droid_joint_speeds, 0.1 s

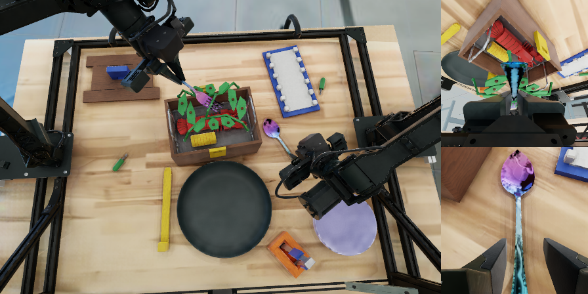R joints 34 89 43 -46 39 94, -35 -220 53, 54 30 -79, 49 -87 1, 30. L joints 35 102 99 -69 33 60, 102 73 234, -36 -48 -80, 80 -60 -1, 8. Camera -201 -3 748, 27 -1 -96, -5 -100 0

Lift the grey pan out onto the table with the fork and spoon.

[0.00, 0.00, 0.00, 0.00, 0.00, 0.00, 0.62, 0.00, 0.00, -0.01, 0.01, 0.00, 0.00, 1.00]
